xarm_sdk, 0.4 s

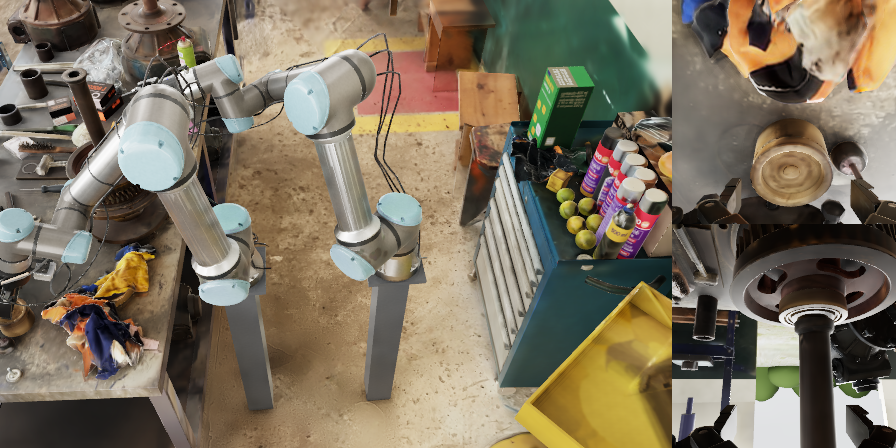R 266 477 374, -11 95 -28, -99 -11 0, 88. L -120 761 92, 0 38 -93, -100 0 0, 88. Camera -1021 39 1317, 67 -6 -74, -9 -100 1
right.set_servo_cartesian([265.5, 476.5, 373.7, 179.9, 73.9, -83.6])
right.set_gripper_position(850)
left.set_servo_cartesian([-120.1, 761.1, 91.5, 179.9, 22.2, -90.2])
left.set_gripper_position(850)

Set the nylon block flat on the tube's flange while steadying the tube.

right.set_servo_cartesian([233.0, 492.7, 366.4, 180.5, 74.9, -79.4])
left.set_servo_cartesian([-120.1, 760.9, 91.2, 179.9, 22.2, -90.2])
left.set_gripper_position(849)
